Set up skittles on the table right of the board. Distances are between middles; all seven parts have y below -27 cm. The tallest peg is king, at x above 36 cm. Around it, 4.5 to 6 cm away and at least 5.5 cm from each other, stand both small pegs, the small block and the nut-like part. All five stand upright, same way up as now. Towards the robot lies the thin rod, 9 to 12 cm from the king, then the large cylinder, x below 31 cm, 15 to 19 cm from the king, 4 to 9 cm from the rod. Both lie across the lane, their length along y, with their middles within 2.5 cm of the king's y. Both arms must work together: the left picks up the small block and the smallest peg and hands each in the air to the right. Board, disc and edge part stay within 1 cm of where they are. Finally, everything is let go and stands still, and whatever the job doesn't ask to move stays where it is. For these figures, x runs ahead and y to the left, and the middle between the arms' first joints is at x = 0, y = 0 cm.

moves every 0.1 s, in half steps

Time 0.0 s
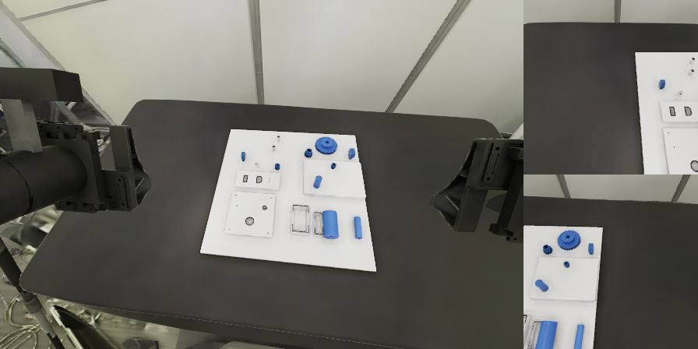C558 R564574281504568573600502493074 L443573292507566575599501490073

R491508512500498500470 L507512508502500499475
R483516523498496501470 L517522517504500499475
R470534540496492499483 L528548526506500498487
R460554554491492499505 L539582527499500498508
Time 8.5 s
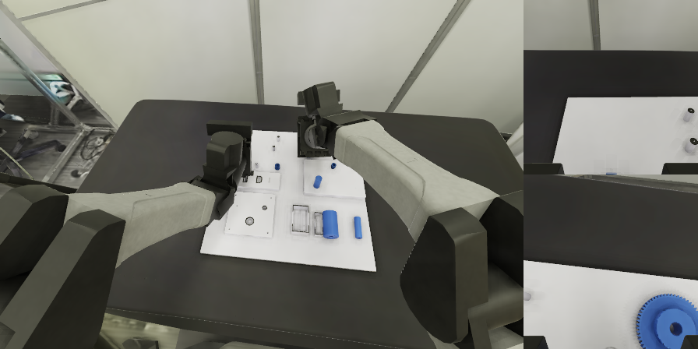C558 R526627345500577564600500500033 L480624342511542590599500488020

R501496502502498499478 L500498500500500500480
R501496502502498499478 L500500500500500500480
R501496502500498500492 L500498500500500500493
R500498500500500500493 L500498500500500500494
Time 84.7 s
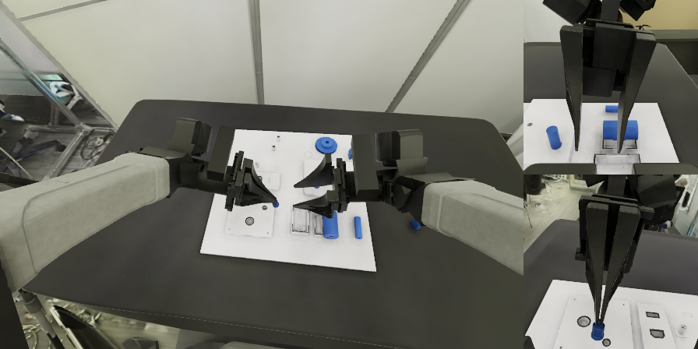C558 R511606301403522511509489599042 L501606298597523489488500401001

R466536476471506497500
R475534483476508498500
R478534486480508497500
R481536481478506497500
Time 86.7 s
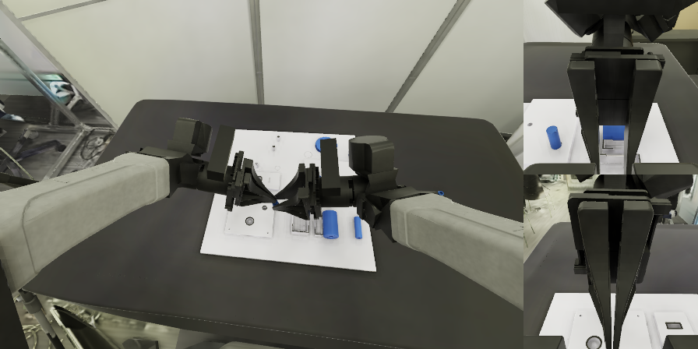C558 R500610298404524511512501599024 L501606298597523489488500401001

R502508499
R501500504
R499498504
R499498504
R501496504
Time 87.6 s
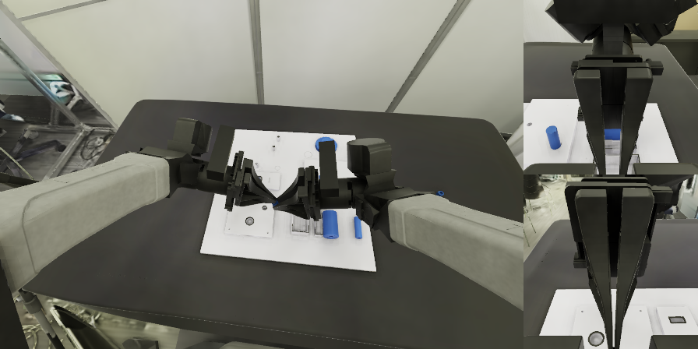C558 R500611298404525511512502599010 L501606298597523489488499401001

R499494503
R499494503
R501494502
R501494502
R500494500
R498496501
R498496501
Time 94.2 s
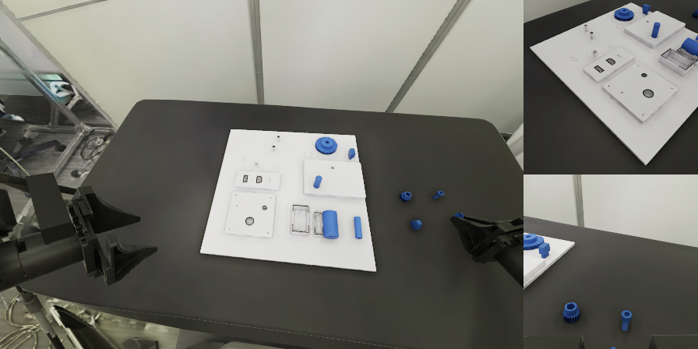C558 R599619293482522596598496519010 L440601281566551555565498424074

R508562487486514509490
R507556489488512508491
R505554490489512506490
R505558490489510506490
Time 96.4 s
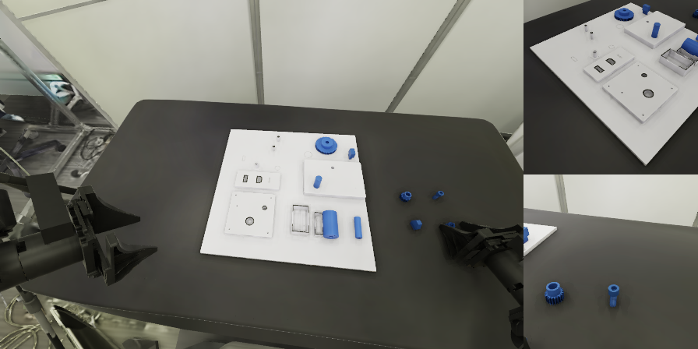C558 R602627292491525596599498510044 L440601281566551555565498424074

R502460512510496492500
R503446514511496490500
R506430517516496486500
R509412518519496483500
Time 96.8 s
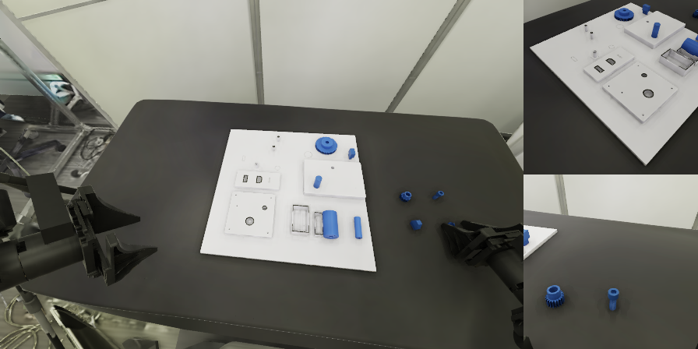C558 R602625292491523597599497510043 L440601281566551555565498424074

R499404515512494485500
R489400510502494487500
R464402519497492484500
R447402531497492480500
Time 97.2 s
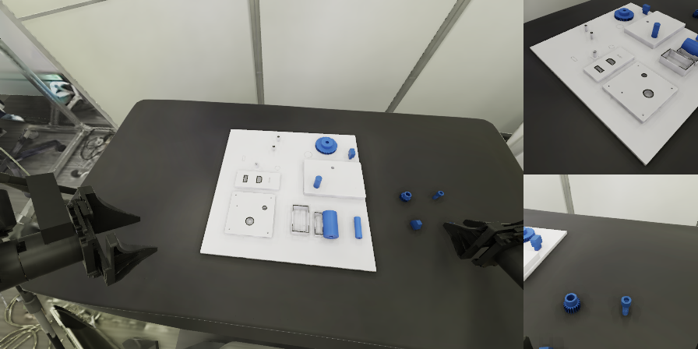C558 R598620290489531594599501511043 L440601281566551555565498424074

R448410539498492477500
R451416543498496477500
R452420544496498478500
R444422545495498480500
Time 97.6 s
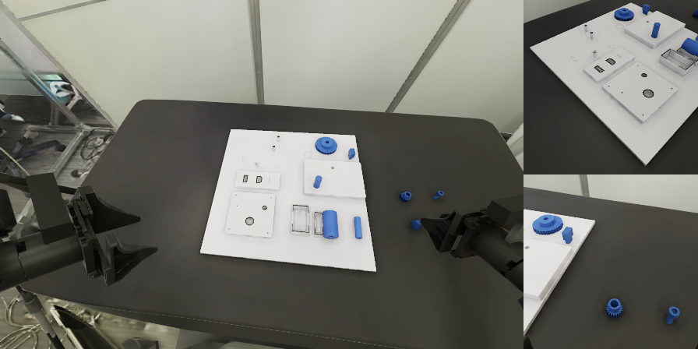C558 R582616292484546587598501517043 L440601281566551555565498424074

R464424542504500482500
R464424542505500483500
R453428542499500485500
R434426547496498489500
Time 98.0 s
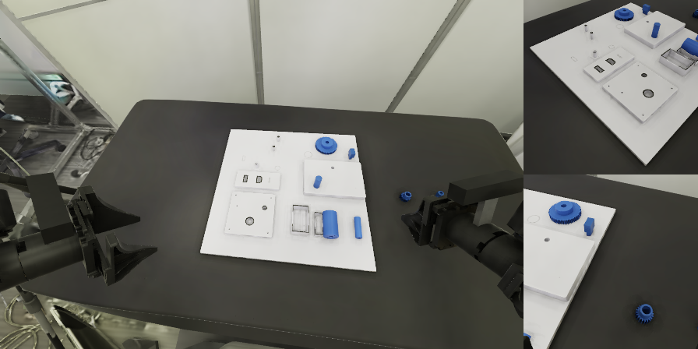C558 R572616294484557580598498521043 L440601281566551555565498424074

R453422546505500490500
R455424546504504492500
R444430541498504494500
R425432545496502495500
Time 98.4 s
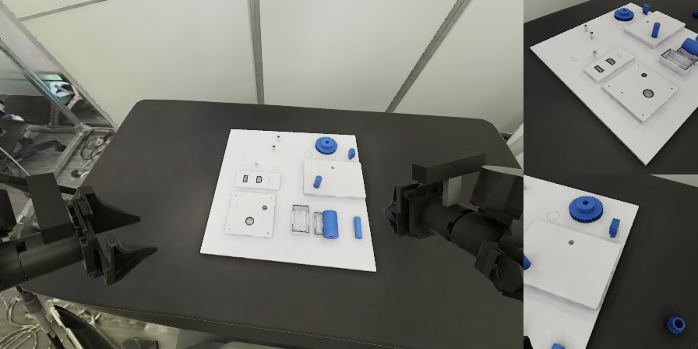C558 R561612296485565574597497522043 L440601281566551555565498424074

R442438546501502497500
R445452543497502499500
R437462537491502499500
R419460541489500500500
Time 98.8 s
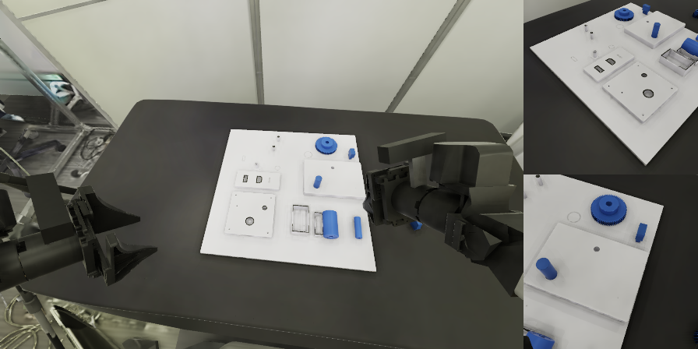C558 R553611298486572568597497523043 L440601281566551555565498424074

R434454540
R442456541501502502500
R449462535496504501500
R445466536496502501500
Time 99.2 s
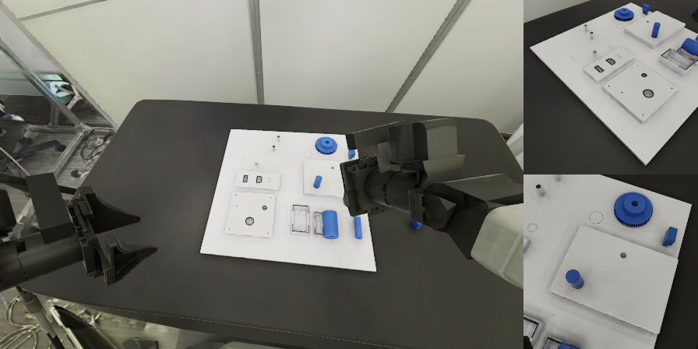C558 R543610301487579560597498524043 L440601281566551555565498424074

R446466534499500504500
R454464533503500503500
R468462530506500504500
R469464528506500504500
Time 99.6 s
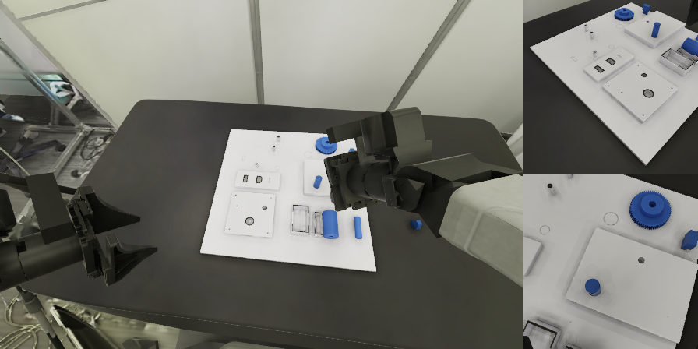C558 R536611303487582555597499524043 L440601281566551555565498424074

R471466525506500504500
R469468526506498504500
R468470524506498504500
R468470524506498504500
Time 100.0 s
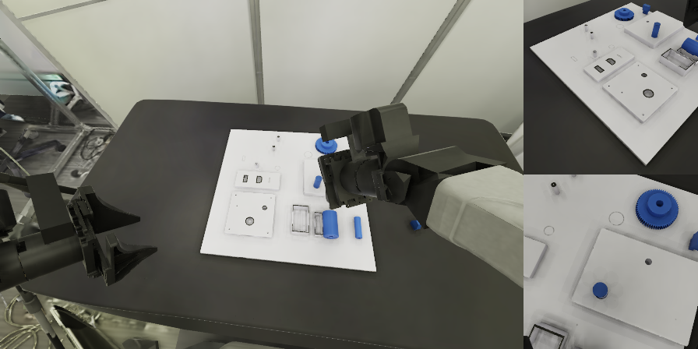C558 R534611303488584553597499524043 L440601281566551555565498424074

R468468524506498504500
R474466524506498506500
R480466522508498506500
R484464521510498505500
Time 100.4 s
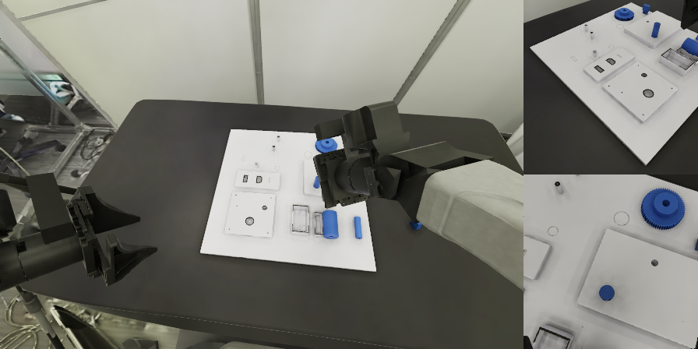C558 R532611304488585552597499524043 L440601281566551555565498424074

R484466521510498505500
R484466521510498505500
R484466521510498505500
R485470518508498504500
R489480510506498504500
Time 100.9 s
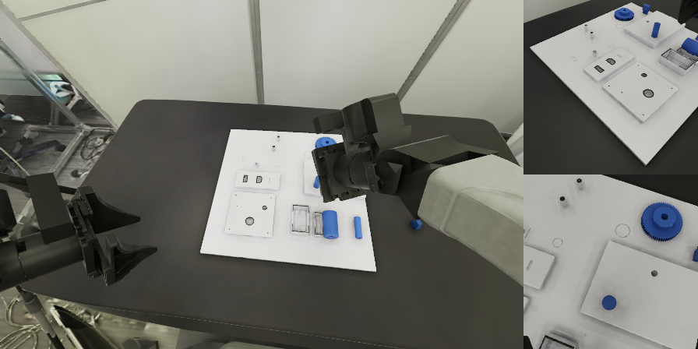C558 R531608306487583555597499524043 L440601281566551555565498424074

R495488504
R497496499
hold
hold
R500496500
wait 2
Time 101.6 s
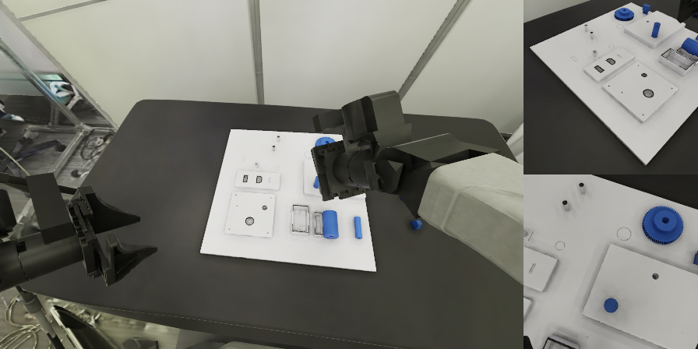C558 R530608306486582555597500524043 L440601281566551555565498424074

hold
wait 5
R496498514
R493500528
R489510553
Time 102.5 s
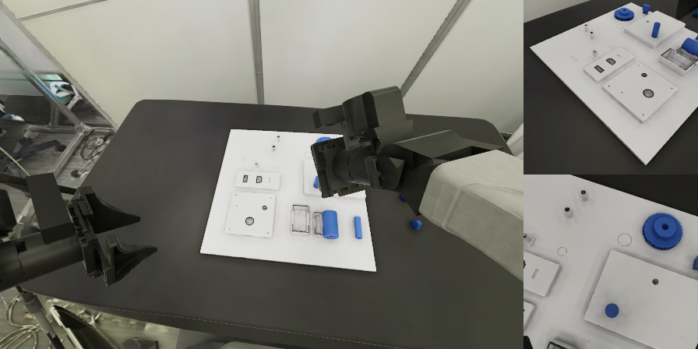C558 R530605309485581557597500525043 L440601281566551555565498424074

R484528569
R489568555492500496500
R494592536489500498500
R498588518490500497500
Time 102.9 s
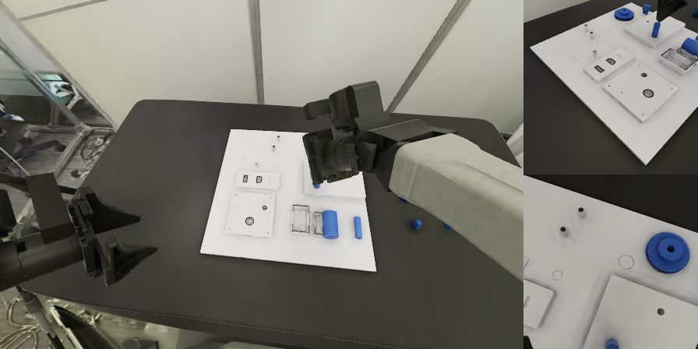C558 R527612318485581557597500525043 L440601281566551555565498424074

R499574509493500498500
R501552502495500498500
R503548490490500497500
R505554483486500496500
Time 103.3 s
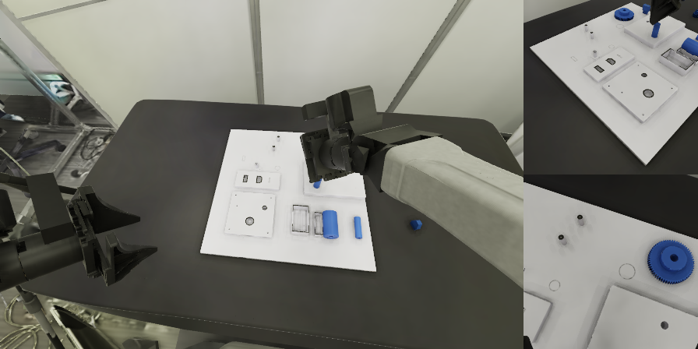C558 R527613320485579560597500525043 L440601281566551555565498424074

R505554483486500496500
R505554483486500496500
R505554483486500496485
R503546484488500496485
R504530486492500496500
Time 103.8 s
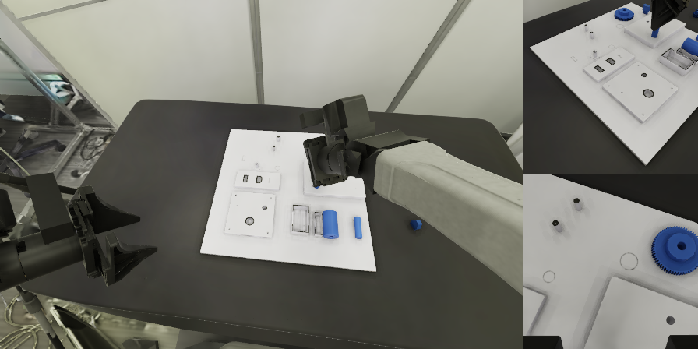C558 R527619319486582556597500525026 L440601281566551555565498424074

R504512492
hold
hold
hold
hold
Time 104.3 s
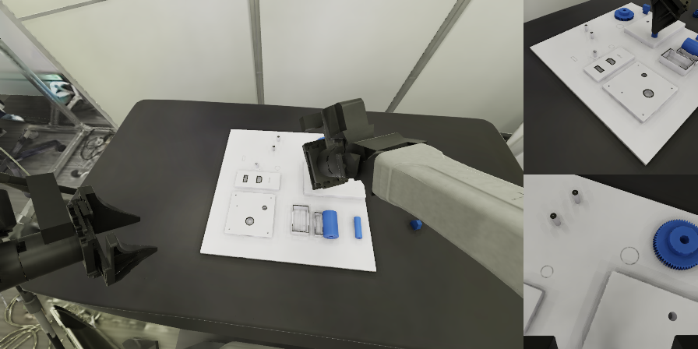C558 R527620318486582555597500525027 L440601281566551555565498424074

R500498500500500500481
R500498500500500500481
R500498500500500500493
hold
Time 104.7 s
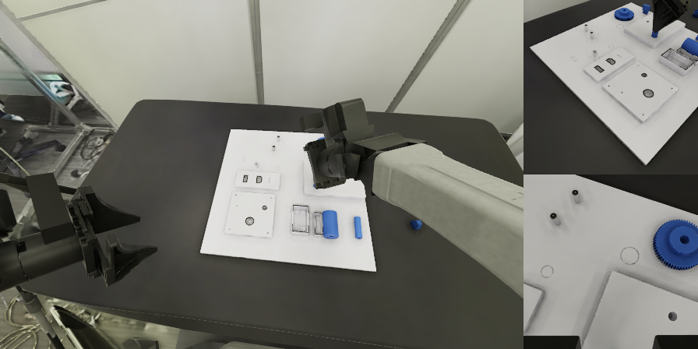C558 R527620318486582555597500525012 L440601281566551555565498424074

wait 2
R499488503503500501504
R499480504504500501500
R499472504507500502500
R498462507510500503500
R498454507510500503500
R498446507512500504500
R497436510514500504500
R497430510517500505500
R497426510517500505500
R497426510518500504500
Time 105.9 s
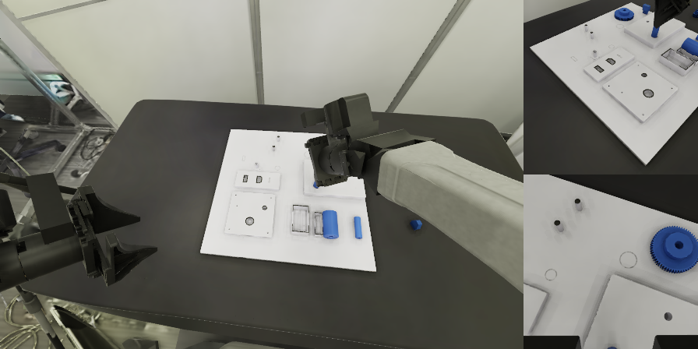C558 R527616318485581557597500525012 L440601281566551555565498424074

R497436510516500503500
R498446507514500504500
R498456507511500502500
R498460505510500503500
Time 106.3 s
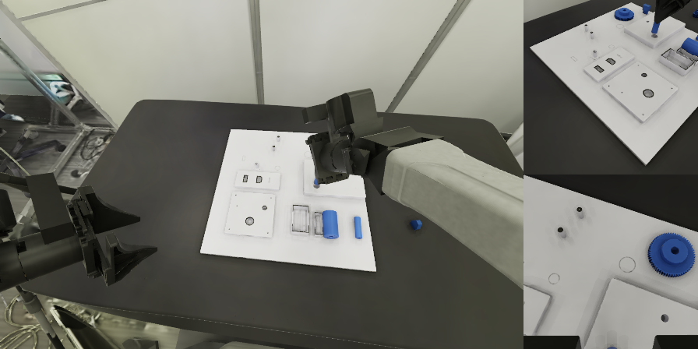C558 R527614319485580558597500525012 L440601281566551555565498424074

R498458507510500503500
R498458507510500503500
R498462507510500503500
R498472505507500502500
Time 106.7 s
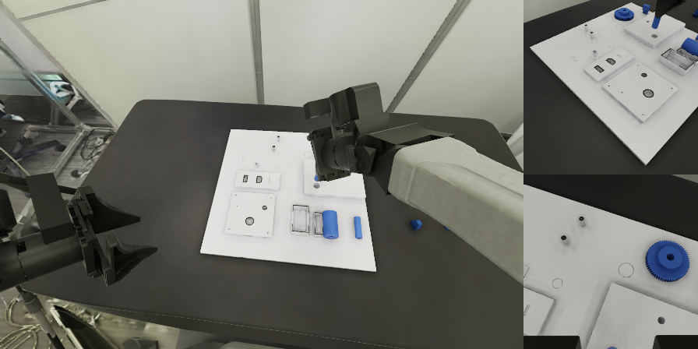C558 R527609319484578561597500525012 L440601281566551555565498424074

R499488503
hold
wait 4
R499486503500498500500
R498470501500494500500
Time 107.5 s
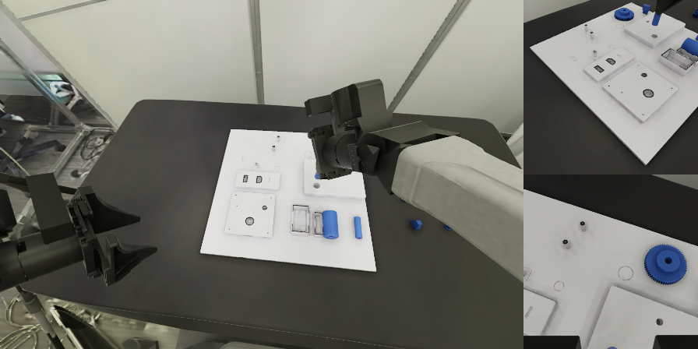C558 R527609319484578561597500525012 L440601281566551555565498424074

R514454497499490498500
R527436503504488499500
R553436500506484500500
R575442497507484502500
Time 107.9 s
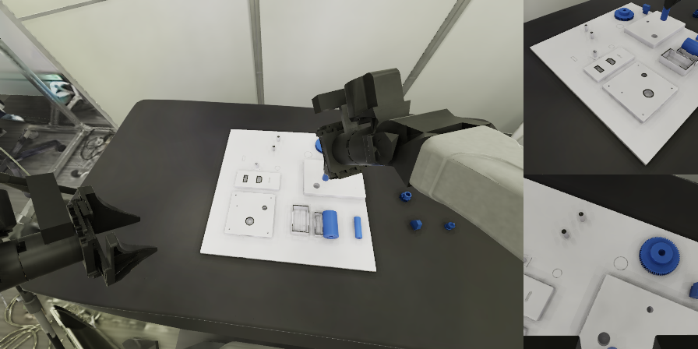C558 R532604316483580558596500528012 L440601281566551555565498424074

R578456492506482500500
R574476482502480499500
R573498472497476499500
R577512465495476498500
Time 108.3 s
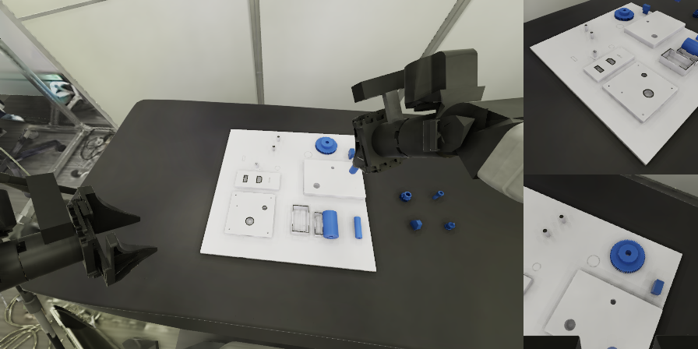C558 R546599315479578559594500534012 L440601281566551555565498424074

R557516469495480498500
R555512470495478498500
R559508469496476499500
R573506466497476499500
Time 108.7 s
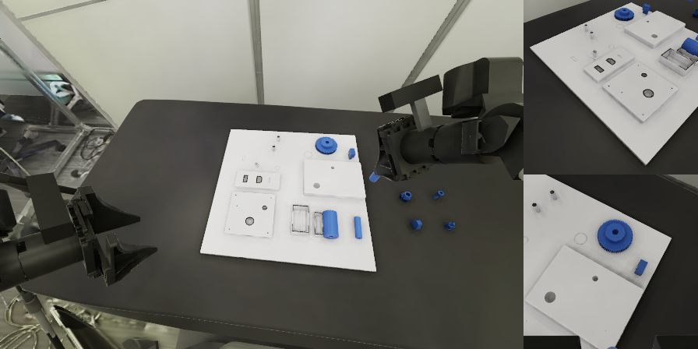C558 R557600312476580555591500540012 L440601281566551555565498424074

R561506474499482498500
R558506473499480498500
R559508469497478499500
R569508467497476499500
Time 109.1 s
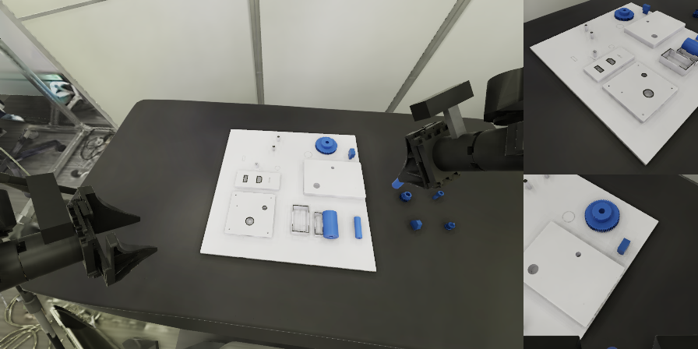C558 R567601308473581552589500546012 L440601281566551555565498424074

R560504479499480498500
R559510486502480499500
R560514490504478499500
R572522487502476499500
